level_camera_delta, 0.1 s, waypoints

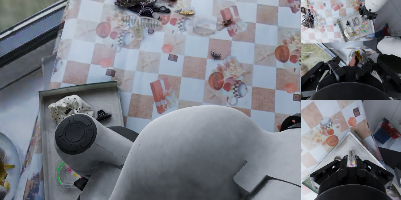R -119 905 153, 0 100 -1, -59 0 -81, 26. L -334 624 300, -1 100 3, -18 2 -98, 85. Camera 952, 0 94 35, 100 0 0

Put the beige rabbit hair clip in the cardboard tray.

R510481499500500499506
